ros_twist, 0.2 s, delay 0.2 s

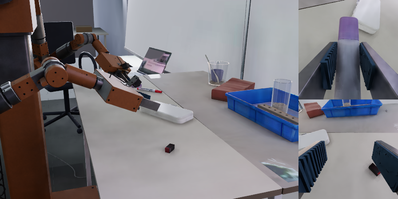R 386 -345 133, 89 15 -44, 13 -99 -8, 54. L 429 89 73, 43 -67 -61, -67 -68 28, 25. Camera 144 -1127 401, 28 91 -30, 96 -29 0

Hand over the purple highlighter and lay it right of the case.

right_twist: {linear: {x: 0.012, y: 0.090, z: 0.063}, angular: {x: 0.67, y: 0.20, z: 0.05}}
right_gripper: {position: 0.053}
left_twist: {linear: {x: 0.015, y: -0.085, z: 0.090}, angular: {x: -0.52, y: 0.28, z: 0.31}}
left_gripper: {position: 0.014}
